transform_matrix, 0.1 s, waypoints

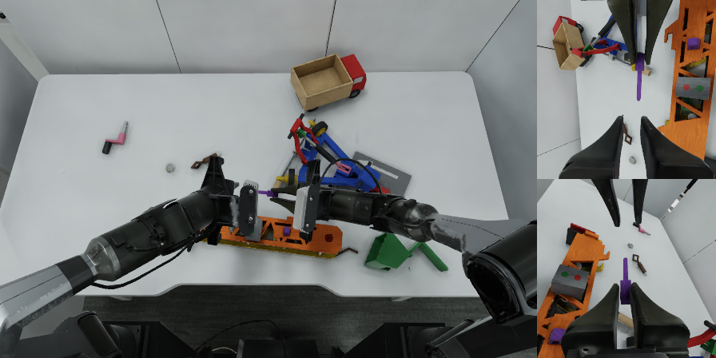R 278 -5 139, 32 85 -42, 88 -10 46, 11. L 267 79 181, 55 -29 -78, -81 6 -59, 18. Camera 2 -3 847, 40 2 -92, 1 -100 -2
right matrix: -0.352 0.880 0.318 0.278 0.520 -0.099 0.849 -0.005 0.778 0.465 -0.423 0.139; gripper: 0.011
left matrix: -0.218 -0.807 0.549 0.267 -0.955 0.060 -0.290 0.079 0.201 -0.588 -0.784 0.181; gripper: 0.018

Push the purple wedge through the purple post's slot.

right matrix: -0.249 0.934 0.255 0.268 0.497 -0.102 0.862 -0.035 0.831 0.341 -0.439 0.129; gripper: 0.000
left matrix: -0.215 -0.813 0.541 0.257 -0.958 0.068 -0.279 0.099 0.190 -0.578 -0.794 0.201; gripper: 0.022
